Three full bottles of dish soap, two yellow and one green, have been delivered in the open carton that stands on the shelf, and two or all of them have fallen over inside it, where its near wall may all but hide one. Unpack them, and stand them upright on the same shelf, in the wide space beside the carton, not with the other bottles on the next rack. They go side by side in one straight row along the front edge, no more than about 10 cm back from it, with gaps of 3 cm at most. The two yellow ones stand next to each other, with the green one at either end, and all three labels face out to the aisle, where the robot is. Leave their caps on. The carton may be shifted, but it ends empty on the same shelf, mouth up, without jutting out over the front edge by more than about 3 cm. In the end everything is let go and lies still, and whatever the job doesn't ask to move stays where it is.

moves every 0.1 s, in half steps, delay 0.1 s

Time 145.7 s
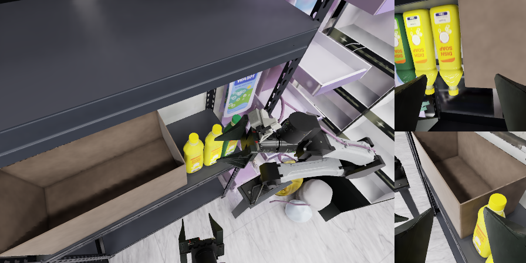C557 R512617315400498500500500600064 L498667275478557579402491480086

hold
hold
hold
hold
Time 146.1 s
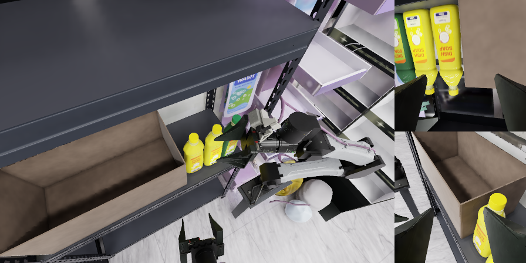C557 R512617315400498500500500600064 L498667275478557579402491480086

hold
hold
hold
hold
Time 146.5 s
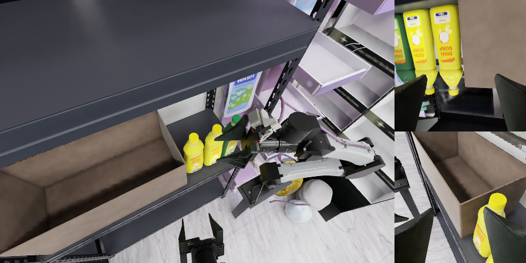C557 R512617315400498500500500600064 L498667275478557579402491480086

hold
hold
hold
hold
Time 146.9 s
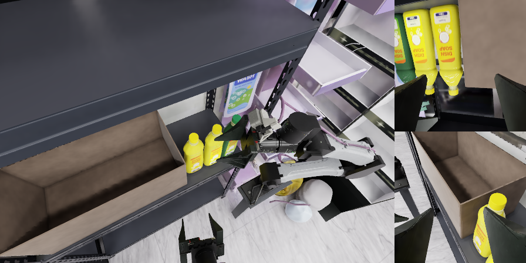C557 R512617315400498500500500600064 L498667275478557579402491480086

done
